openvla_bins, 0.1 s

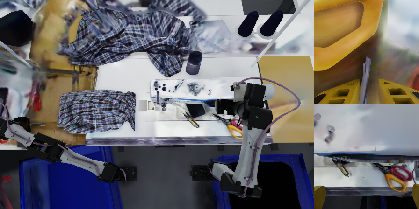R 319 -1 865, 0 -17 99, 100 -2 0, 94. L -730 108 1145, -20 -10 97, -9 -99 -12, 19. Camera 1140, -2 -32 -95

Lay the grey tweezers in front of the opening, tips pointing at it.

128 128 128 128 128 128 255 128 128 128 128 128 128 40
